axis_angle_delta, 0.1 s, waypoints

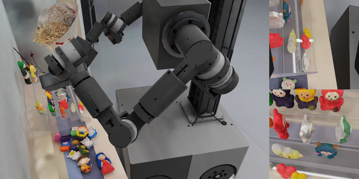R 513 -53 200, 64 27 -71, 34 -94 -6, 70. L 485 97 248, -5 -69 -72, -98 -12 18, 56. Base. Head 0 55. Camera 385 915 829, -14 -78 -62, -98 18 0

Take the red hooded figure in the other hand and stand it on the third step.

right position: -0.2 -1.0 0.6; rotation: 0.79 0.36 -0.50 0.8; gripper: 7.0
left position: 0.0 -0.1 0.0; rotation: 0.51 0.29 -0.81 0.2; gripper: 5.6
base: 0.0 0.0 0.0
head: 0.0 -0.2
